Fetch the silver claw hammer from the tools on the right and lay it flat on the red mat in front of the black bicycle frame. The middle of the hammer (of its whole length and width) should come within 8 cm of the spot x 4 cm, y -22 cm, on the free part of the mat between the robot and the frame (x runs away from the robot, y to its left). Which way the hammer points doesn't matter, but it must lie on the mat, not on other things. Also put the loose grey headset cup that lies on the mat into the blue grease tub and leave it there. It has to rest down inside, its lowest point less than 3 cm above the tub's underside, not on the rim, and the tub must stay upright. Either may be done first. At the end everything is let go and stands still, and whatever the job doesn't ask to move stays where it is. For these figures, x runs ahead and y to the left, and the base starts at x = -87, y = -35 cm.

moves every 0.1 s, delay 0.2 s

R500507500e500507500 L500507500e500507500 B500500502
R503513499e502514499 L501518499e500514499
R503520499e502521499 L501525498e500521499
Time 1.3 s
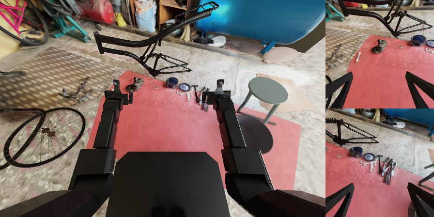C560 R576626352512552585599485495099e579605234 L437626352490551586599515502099e433605233

R501526499e501526499 L501529499e500526499
R501530499e501531499 L501533499e500531499
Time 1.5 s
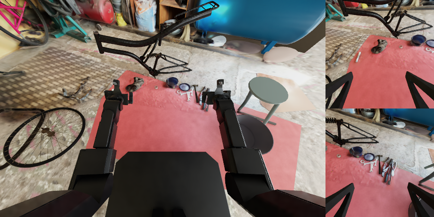C560 R576626352512552585599485495099e579605234 L437626352490551586599515502099e433605233

R501534500e500534500 L500537499e500534500
R501537500e501538500 L500541499e499538499
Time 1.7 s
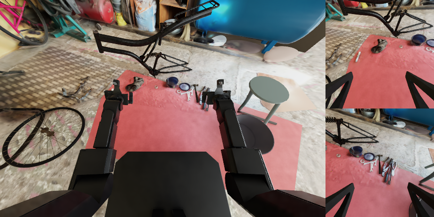C560 R576626352512552585599485495099e579605234 L437626352490551586599515502099e433605233

R502541499e502542500 L500544498e499542500
R503541498e503546500 L501546498e499546500
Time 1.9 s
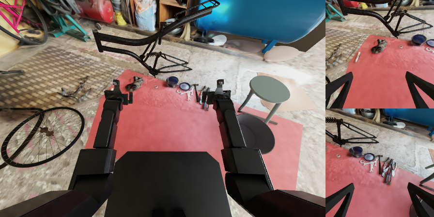C560 R576626352511551585599485495099e579605234 L438626352490550586599515502099e433605233

R502540499e503549500 L501545498e498550500
R502540499e503553500 L502545498e498554500
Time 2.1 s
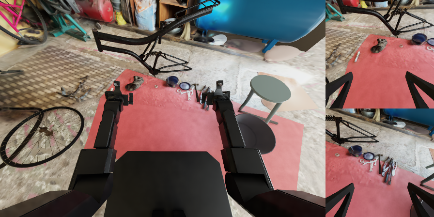C560 R577628352512551585599485495099e579605234 L437628352490550586599516502099e433605233

R500541499e503557500 L502545498e498558499
R500542498e504561500 L503545498e498562499
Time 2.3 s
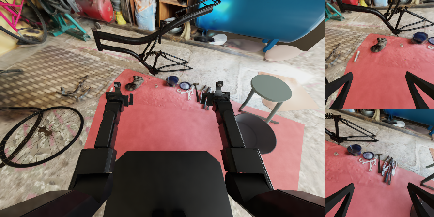C560 R577630352512551585599484495099e579605234 L437630352490550586599516502099e433605233

R500541498e505565500 L502545497e497566499
R500534499e506562500 L502538498e496562499
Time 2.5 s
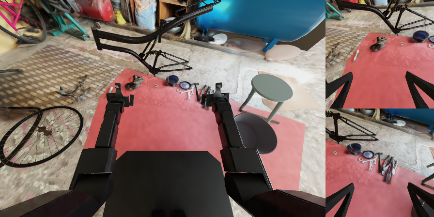C560 R577632352512551585599484495099e579605234 L437632352490550586599516501099e434605233

R500527499e507559500 L501530498e495559499
R500528499e507562500 L501532499e494563499
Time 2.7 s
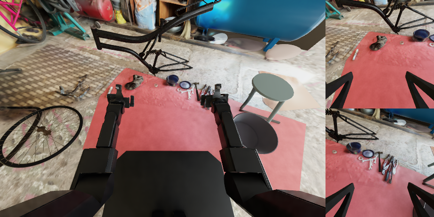C560 R577634352512551585599484495099e578606234 L437634352490550586599516501099e434606233

R500526500e507559500 L501529499e494560499
R500531500e507563500 L501534499e494564499
